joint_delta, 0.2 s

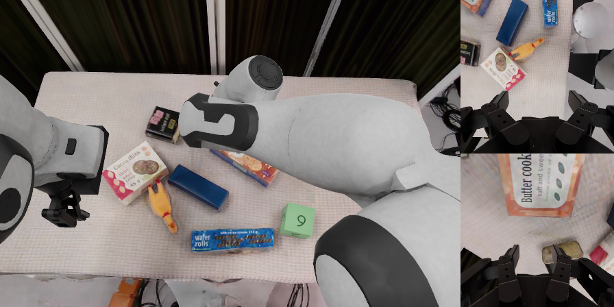R joints 13 30 14 -117 25 165 77, 598 57 90, 22 35 -91, -85 53 0, 48. L joints -1 -42 1 -154 -1 112 44, 324 246 306, -1 -3 -100, -100 -2 1, 85. Camera 180 2 852, 38 -1 -93, 4 -100 2

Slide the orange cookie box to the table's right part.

R500512505508509509499499
